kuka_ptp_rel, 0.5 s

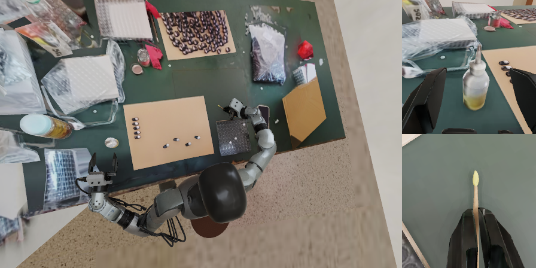R joints -71 -67 92 43 69 -8 52, 338 -250 11, 38 49 -78, 79 -61 0, 4. L joints 22 30 57 -15 -43 17 -55, 191 341 120, 97 -20 -14, -20 -98 2, 61. Camera 176 168 847, 5 -29 -95, -17 -95 28

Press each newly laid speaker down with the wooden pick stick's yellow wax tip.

R: PTP_REL {A1 -10.45, A2 -11.23, A3 2.06, A4 -23.41, A5 -4.27, A6 11.43, A7 -6.37}
R: GRIP(0.0)
L: GRIP(61.7)
